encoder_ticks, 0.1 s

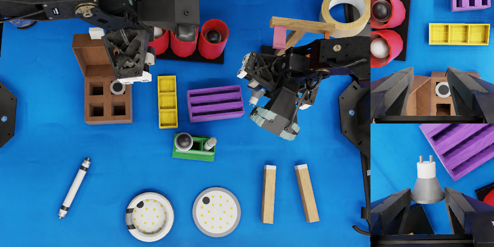R joints -8 -9 43 1 43 -76, 46 -166 82, 3 22 -98, 39 90 21, 32. L joints 12 -1 9 0 63 10, 84 58 213, 6 -31 -95, -100 -4 -5, 31. Camera -145 21 757, 17 -4 -98, -1 -100 4
1957,1951,2542,2057,2533,1184,32,2180,2040,2148,2046,2767,2160,31

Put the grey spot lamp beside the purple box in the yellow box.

1980,1912,2550,2056,2376,1389,25,2091,2065,2113,2042,2662,2087,35
